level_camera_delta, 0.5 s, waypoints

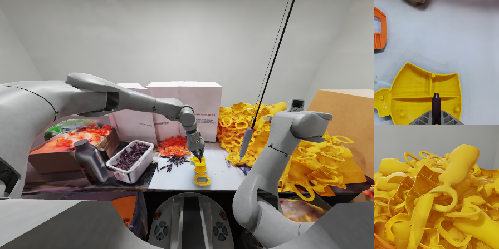R 518 265 557, 45 34 82, 88 0 -48, 119. L 81 507 517, 25 95 18, 97 -25 2, 4. Base. Camera 573, 0 46 89, 100 0 0

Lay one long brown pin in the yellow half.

R499501500500500500500 L511511499499494497497 B499500500
